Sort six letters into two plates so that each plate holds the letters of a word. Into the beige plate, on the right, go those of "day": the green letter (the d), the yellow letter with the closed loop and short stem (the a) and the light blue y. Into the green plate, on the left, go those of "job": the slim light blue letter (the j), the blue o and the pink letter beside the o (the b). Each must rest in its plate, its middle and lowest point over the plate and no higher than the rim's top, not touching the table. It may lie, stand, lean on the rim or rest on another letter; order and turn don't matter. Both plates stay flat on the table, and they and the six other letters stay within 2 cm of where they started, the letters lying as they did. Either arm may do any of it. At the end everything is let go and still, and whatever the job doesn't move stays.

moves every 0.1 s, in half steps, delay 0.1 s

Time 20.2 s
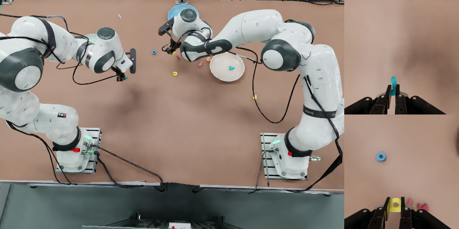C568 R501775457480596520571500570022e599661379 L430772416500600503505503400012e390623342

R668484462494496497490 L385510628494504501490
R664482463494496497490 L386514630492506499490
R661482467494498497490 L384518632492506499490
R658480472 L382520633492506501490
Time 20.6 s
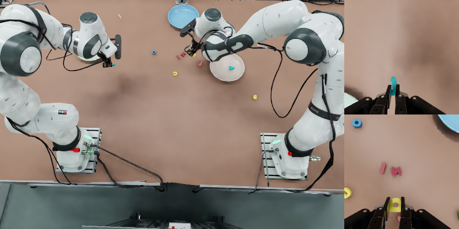C568 R530775453484597516571500570022e613648376 L412770435500600504506504400012e385624351

R654484476498498500490 L379528635492504501490
R653490480498496500490 L381536635492504501490
R637506481 L389558626492506501490
R622518487500498500490 L397576615492506501490
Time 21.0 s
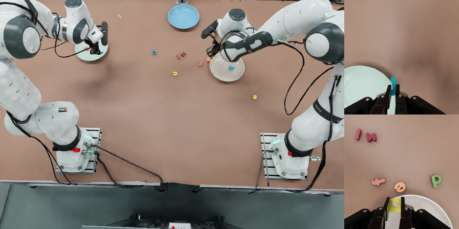C568 R557776450486598514571500570022e624639371 L394770455500600504506504400012e379628363

R578534492 L426594585490506500490
R543542499 L448604559490506500490
R507540507 L473596532492506501490
R485540516503494505490 L485584518494506499490
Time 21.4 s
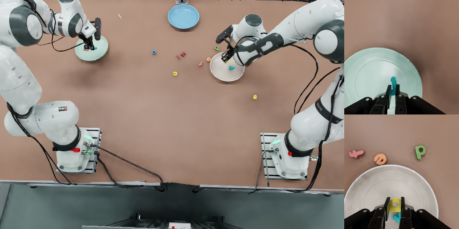C568 R575782446488598512572500569022e629637370 L383780467500600502506502400012e374636377

R474536522504494503490 L490566511498506500490
R472534526504494503490 L489552506
R469522528504494503490 L487536504
R469512532504496503490 L487526504
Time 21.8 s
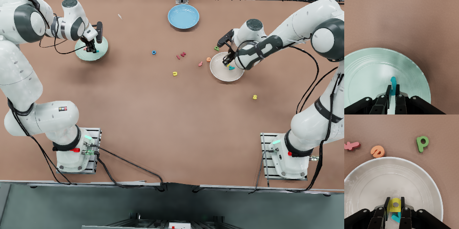C568 R576787444487599511572501569022e629639372 L383788468502600501505501400012e372641383

R468504533506496503490 L487520504
R468500535506496503490 L487520504
R468500535506496503490 L488520502
R468500535506496501490 L488520502
